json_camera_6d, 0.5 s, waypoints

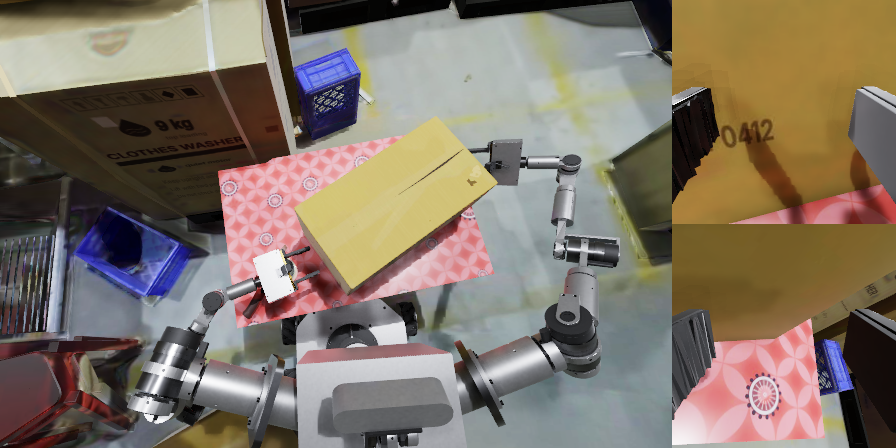R 448 -210 1076, -88 -8 47, -14 -89 -43, 72. L -80 118 984, 92 -35 19, 39 89 -22, 72. Camera 1116, 0 -28 -96
{"right": {"position": [0.448, -0.210, 1.076], "rotation": [-0.452, 0.450, -0.770, -0.145, -0.889, -0.434], "gripper": 0.072}, "left": {"position": [-0.080, 0.118, 0.984], "rotation": [0.094, -0.277, -0.956, 0.388, 0.895, -0.222], "gripper": 0.072}}

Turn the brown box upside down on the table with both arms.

{"right": {"position": [0.437, -0.205, 1.076], "rotation": [-0.458, 0.451, -0.766, -0.151, -0.889, -0.432], "gripper": 0.072}, "left": {"position": [-0.070, 0.113, 0.987], "rotation": [0.097, -0.278, -0.956, 0.395, 0.892, -0.219], "gripper": 0.072}}
